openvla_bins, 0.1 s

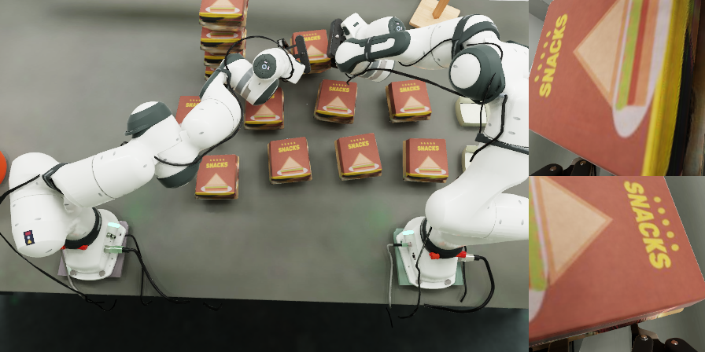R 235 -450 1407, -42 -8 91, 13 -99 -3, 44. L 94 -439 1402, 28 -35 89, 28 92 28, 18. Camera 1242, 0 -33 -94

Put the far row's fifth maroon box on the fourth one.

128 128 128 128 128 128 124 128 128 128 128 128 128 50
